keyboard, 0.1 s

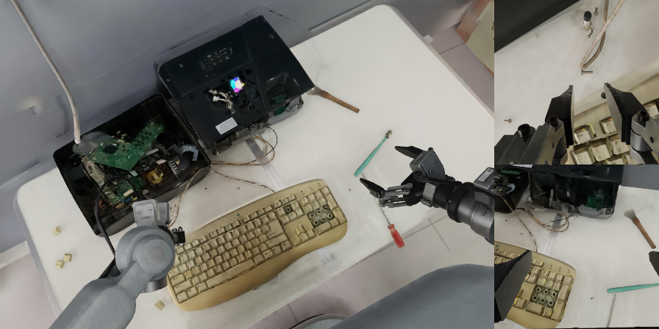R 255 801 324, -54 58 61, 74 -1 67, 100. L -180 1012 229, -4 96 29, 99 0 15, 27. Camera 1052, 0 93 37, 100 0 0

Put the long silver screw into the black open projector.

L> f6 w2 x1
